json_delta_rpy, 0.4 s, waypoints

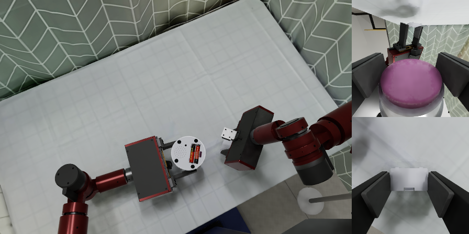R 312 -141 52, 22 17 -96, 63 -78 1, 49. L 331 -9 96, -18 -98 7, 98 -18 0, 70. Camera 210 87 858, 29 -15 -95, -46 -89 0

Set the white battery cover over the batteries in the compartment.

{"right": {"position": {"x": 2.9, "y": 2.8, "z": 72.0}, "rotation": {"roll": -3.4, "pitch": 2.9, "yaw": 7.8}, "grip": 0.59}, "left": {"position": {"x": -0.1, "y": -0.3, "z": 0.2}, "grip": 0.38}}
